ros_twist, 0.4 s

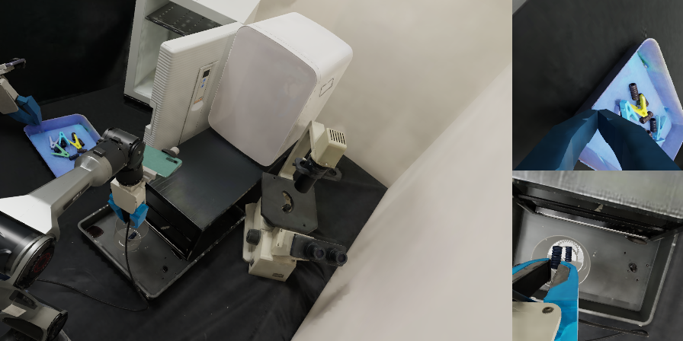R 286 -205 109, 22 4 -97, 23 -97 1, 12. L 329 276 47, 46 -37 -81, 53 -61 59, 0. Camera -109 -565 900, 71 23 -67, 57 -75 35

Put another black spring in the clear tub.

right_twist: {linear: {x: 0.018, y: 0.009, z: -0.081}, angular: {x: -0.03, y: 0.12, z: 0.01}}
right_gripper: {position: 0.024}
left_twist: {linear: {x: -0.001, y: 0.001, z: 0.000}, angular: {x: 0.00, y: 0.00, z: 0.00}}
left_gripper: {position: 0.000}
